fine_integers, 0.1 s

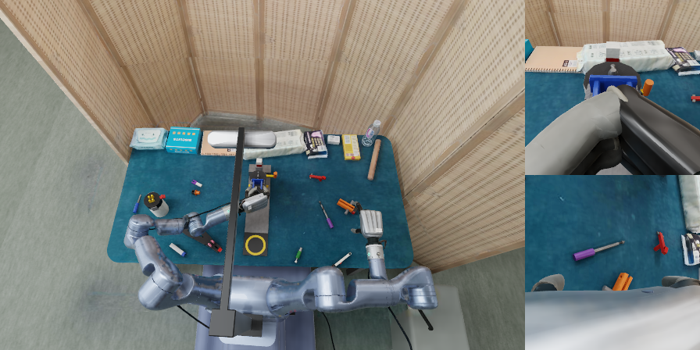R 325 -404 194, 45 40 -80, 87 0 49, 96, tips -13 75 142, -19 157 146, -29 85 92, -45 83 82, -60 78 70. L 434 -2 204, 88 -1 -48, 1 -100 4, 39, tips -2 90 120, 16 122 145, 19 65 66, 34 65 59, 50 71 53. Camera -83 -48 1322, 46 2 -89, 5 -100 0
32523,-40448,19425,19418,21768,9716,9599,-1310,7524,14242,-1949,15734,14583,-2946,8481,9196,-4501,8280,8206,-6005,7812,7029,43411,-154,20365,26768,453,15926,3877,-175,9032,11972,1571,12218,14470,1865,6513,6612,3379,6538,5912,4992,7125,5321

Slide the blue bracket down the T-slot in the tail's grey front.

32523,-40448,19426,19418,21768,9716,9600,-1310,7523,14242,-1949,15734,14583,-2946,8481,9196,-4501,8280,8206,-6006,7812,7031,43313,-142,19076,26954,406,15764,0,-174,9025,11984,1576,12165,14458,1864,6514,6609,3379,6538,5912,4990,7126,5315
